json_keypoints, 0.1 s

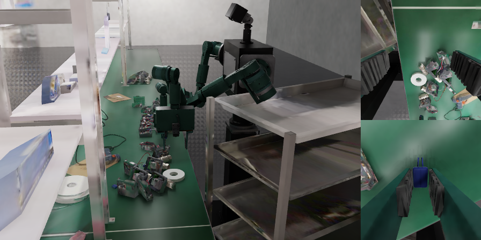R 362 -259 44, -1 0 -100, -63 -78 0, 20. L 358 464 299, 0 -1 -100, 100 -1 0, 80. Camera 473 1775 891, -10 -93 -34, -99 10 0
{"right": {"points": [362.6, -259.3, 164.0, 374.1, -243.6, 43.9, 349.2, -274.5, 44.0]}, "left": {"points": [358.6, 465.6, 419.1, 408.3, 464.0, 299.0, 308.3, 464.9, 299.2]}}

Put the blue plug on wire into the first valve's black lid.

{"right": {"points": [375.0, -247.1, 196.3, 388.7, -234.5, 76.4, 363.1, -258.9, 76.2]}, "left": {"points": [358.3, 465.6, 419.1, 408.3, 464.0, 299.1, 308.3, 465.0, 299.1]}}
